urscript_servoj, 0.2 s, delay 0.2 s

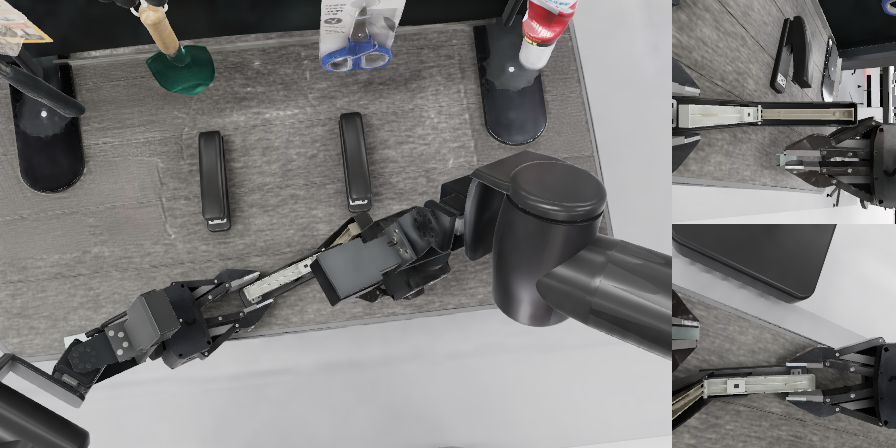R joints -52 -34 87 -85 -9 20 52, 390 -61 59, -15 41 -90, 95 32 -1, 11. L joints -17 31 -53 -61 21 -19 -35, 397 71 19, 30 -85 -42, -94 -33 0, 29. Camera 291 -15 942, 19 -2 -98, -13 -99 0
servoj([-0.9135, -0.5992, 1.5185, -1.4921, -0.1529, 0.3471, 0.9070]) # right
rq_move(228) # right
servoj([-0.2911, 0.5427, -0.9297, -1.0605, 0.3751, -0.3383, -0.6031]) # left
rq_move(186) # left

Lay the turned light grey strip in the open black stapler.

servoj([-0.9222, -0.4815, 1.4792, -1.4596, -0.1481, 0.4165, 0.9318]) # right
rq_move(255) # right
servoj([-0.2911, 0.5424, -0.9287, -1.0596, 0.3748, -0.3389, -0.6036]) # left
rq_move(255) # left
